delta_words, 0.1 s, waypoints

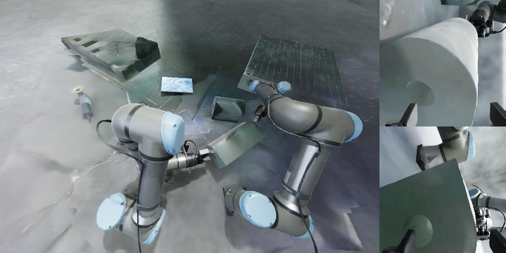R 452 645 356, -60 13 -79, -34 -93 10, 88. L 145 642 153, 94 22 25, 17 -96 21, 87. Camera 775, 1 88 47, 100 -1 0

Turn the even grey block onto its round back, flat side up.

R left 20 down 3 near 18 tipaway 0 L right 27 down 4 away 10 tipaway 0
